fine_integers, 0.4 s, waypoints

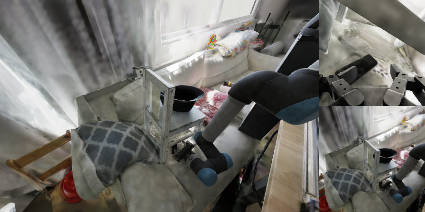R 324 469 80, 80 -36 -48, -20 -91 36, 65. Camera 123 820 822, 52 -51 -68, -74 -67 -6
32444,46932,7963,23962,-103,12891,6475

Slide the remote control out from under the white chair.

30601,45736,8546,23970,-131,12933,6492
